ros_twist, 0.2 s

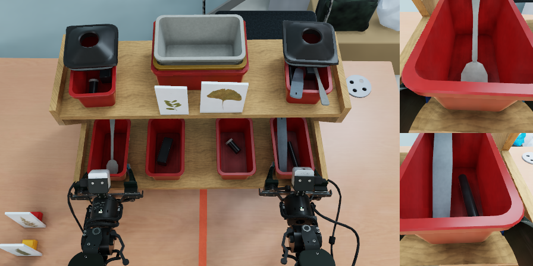R 372 -223 134, 96 -2 -27, -2 -100 0, 75. L 368 216 133, 96 3 -27, 3 -100 0, 74. Camera 25 -3 1019, 45 0 -90, 0 -100 0

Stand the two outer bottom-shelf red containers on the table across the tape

right_twist: {linear: {x: 0.001, y: -0.001, z: 0.002}, angular: {x: 0.00, y: 0.03, z: 0.00}}
right_gripper: {position: 0.050}
left_twist: {linear: {x: 0.002, y: 0.000, z: 0.000}, angular: {x: 0.00, y: 0.00, z: 0.00}}
left_gripper: {position: 0.050}
